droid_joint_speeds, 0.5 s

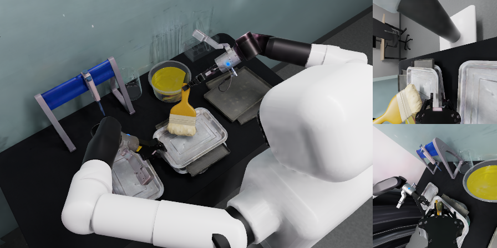R joints 70 47 -73 -84 110 45 8, 512 -34 224, 25 82 -51, 50 -56 -66, 12. L joints -90 47 117 -74 37 -60 -1, 407 152 90, -17 -61 -77, 0 78 -62, 25. Camera -82 375 1103, 44 -31 -84, -57 -82 0

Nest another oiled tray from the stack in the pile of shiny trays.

[-0.13, 0.21, 0.11, -0.25, 0.45, -0.47, -0.67, 1.00, 0.05, -0.14, 0.10, 0.06, -0.02, 0.13, 0.05, 0.70]
